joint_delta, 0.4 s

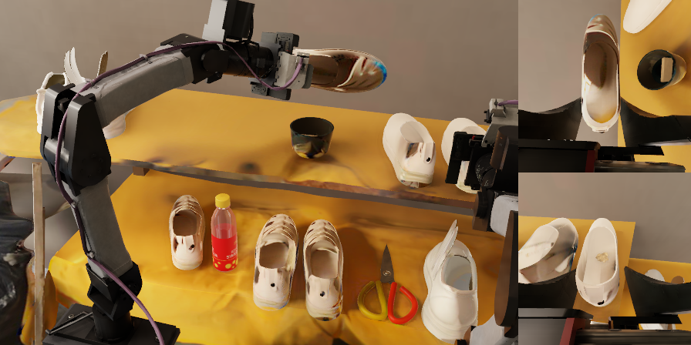R joints 0 61 36 20 -6 0, 379 -291 303, 99 11 -8, 11 -99 -1, 86. L joints -28 84 92 -26 12 83, 406 90 451, 72 -62 -30, -35 5 -93, 67. Camera -592 -130 827, 82 23 -52, 27 -96 0

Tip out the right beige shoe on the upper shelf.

R500500500500500500501 L475529601384426385459
